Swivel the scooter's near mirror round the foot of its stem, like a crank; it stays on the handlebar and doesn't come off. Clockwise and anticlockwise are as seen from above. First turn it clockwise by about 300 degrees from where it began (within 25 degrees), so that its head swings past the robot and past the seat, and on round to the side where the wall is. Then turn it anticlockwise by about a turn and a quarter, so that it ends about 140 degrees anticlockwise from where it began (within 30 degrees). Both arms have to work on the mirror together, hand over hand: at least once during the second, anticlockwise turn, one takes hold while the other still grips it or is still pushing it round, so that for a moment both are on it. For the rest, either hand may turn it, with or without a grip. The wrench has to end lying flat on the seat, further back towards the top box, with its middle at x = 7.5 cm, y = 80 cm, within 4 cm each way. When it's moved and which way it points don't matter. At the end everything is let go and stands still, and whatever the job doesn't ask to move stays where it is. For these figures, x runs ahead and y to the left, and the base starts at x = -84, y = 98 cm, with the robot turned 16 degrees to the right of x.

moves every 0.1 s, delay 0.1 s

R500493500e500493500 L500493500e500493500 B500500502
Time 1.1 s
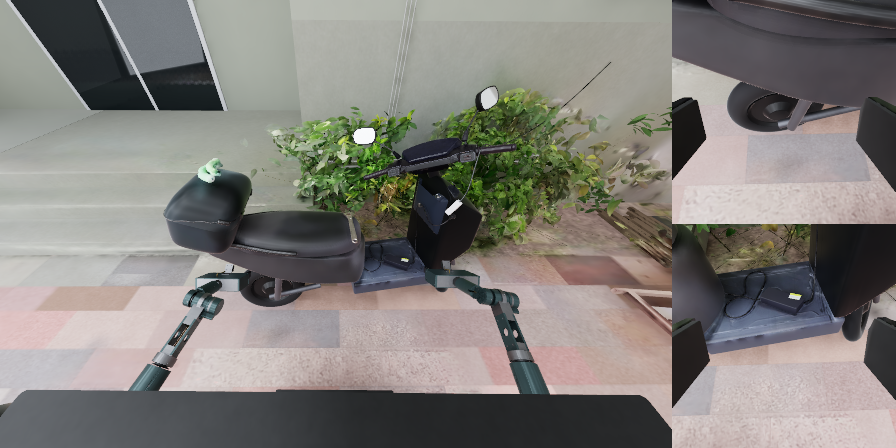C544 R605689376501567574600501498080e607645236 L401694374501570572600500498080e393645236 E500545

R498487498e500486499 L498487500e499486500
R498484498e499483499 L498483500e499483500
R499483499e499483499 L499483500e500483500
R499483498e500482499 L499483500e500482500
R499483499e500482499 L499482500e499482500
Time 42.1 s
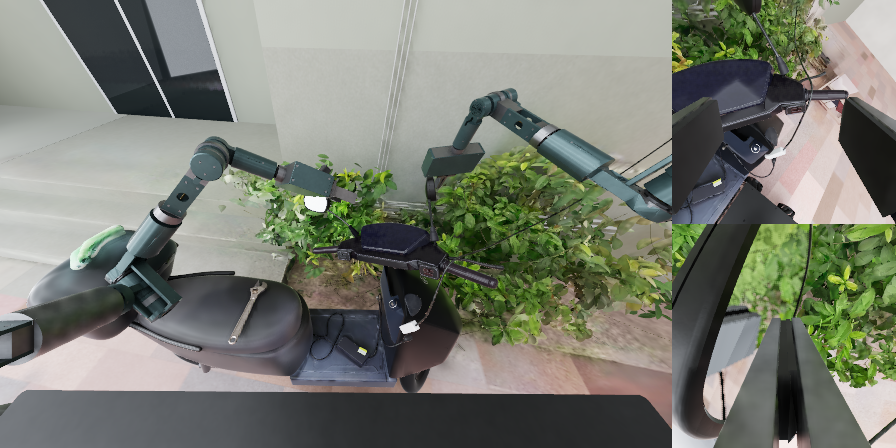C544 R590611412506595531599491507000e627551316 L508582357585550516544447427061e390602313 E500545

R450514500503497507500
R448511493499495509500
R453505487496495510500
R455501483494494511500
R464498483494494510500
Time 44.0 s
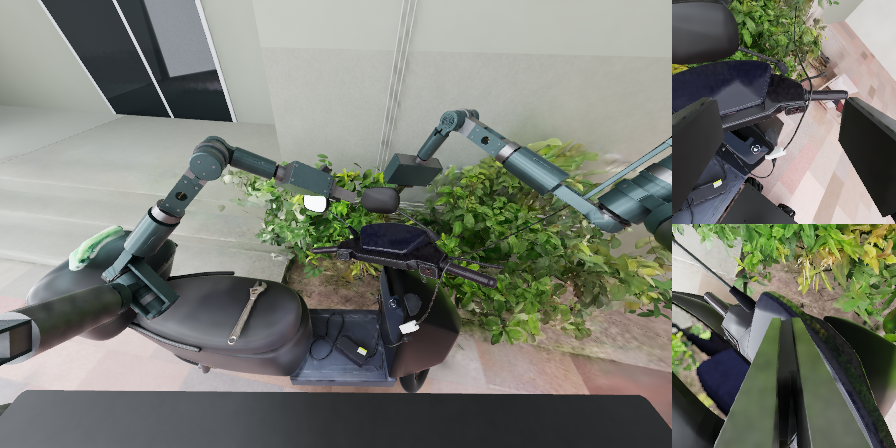C544 R552615404475594523596521519000e620559318 L508582357585550516544448427061e389601313 E500545

R522474500
R526464488502503498500
R526458476503504497500
R527458469503504497540
R528458466502504497540
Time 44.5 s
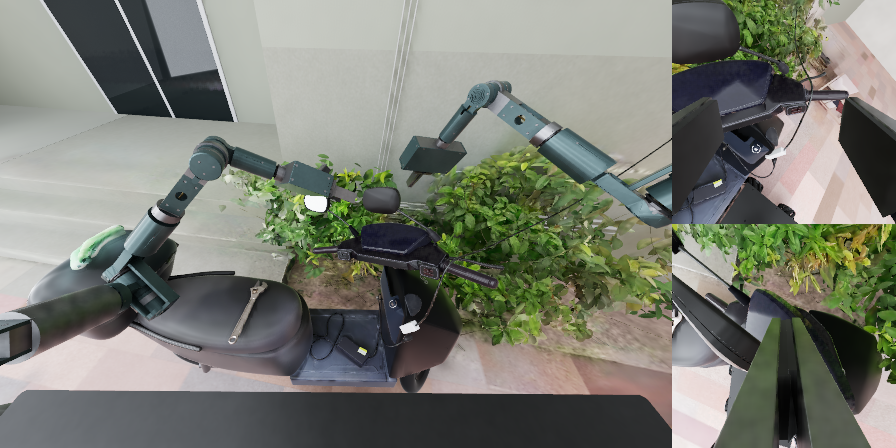C544 R562598397478594527597518515009e631552314 L508582357585550516544448427061e389601313 E500545

R526461465502504496540
R526462463503504496520
R522469469503503498507
R518476477502503498500
R510486488
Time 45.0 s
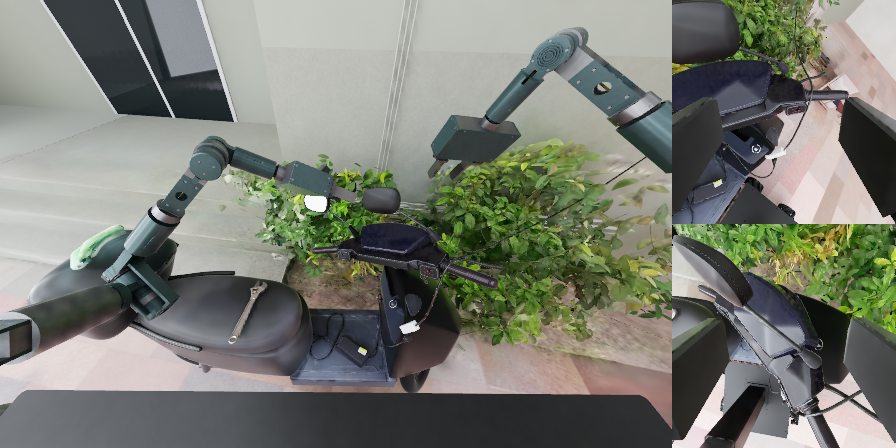C544 R575579379486594532599512509059e645543306 L508582357585550516544448427061e389601313 E500545

R503495496
R502499499
hold
hold
hold
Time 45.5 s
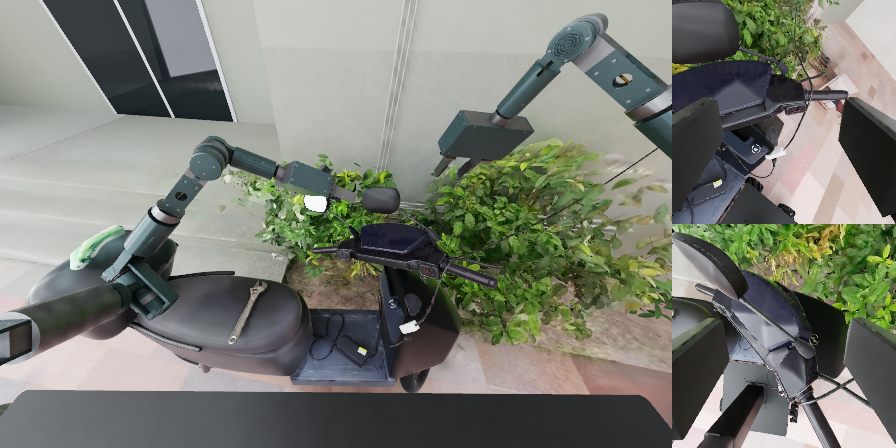C544 R576576376487594533599511508059e647542304 L508582357585550516544448427061e389601313 E500545

hold
hold
hold
hold
hold
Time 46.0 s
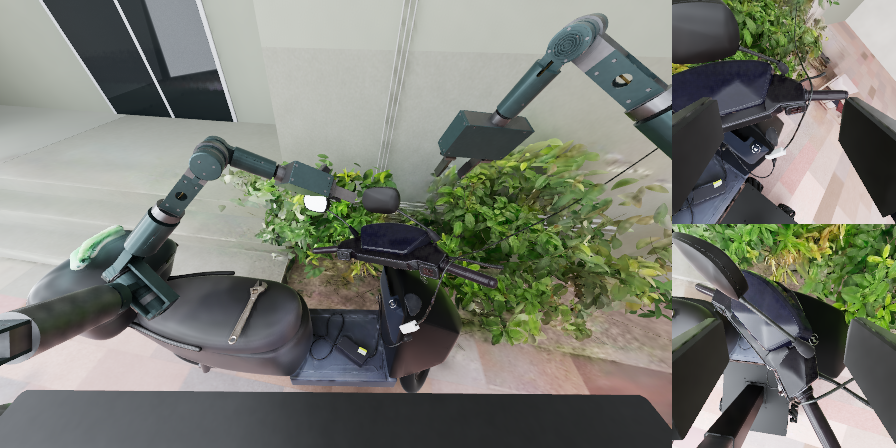C544 R576576376487594533599511508059e647542304 L508582357585550516544448427061e389601313 E500545

hold
hold
hold
hold
hold
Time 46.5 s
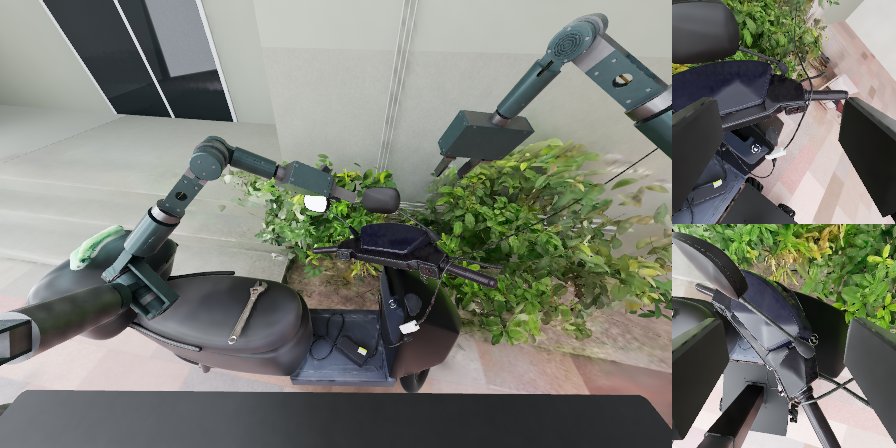C544 R576576376487594533599511508059e647542304 L508582357585550516544448427061e389601313 E500545

done
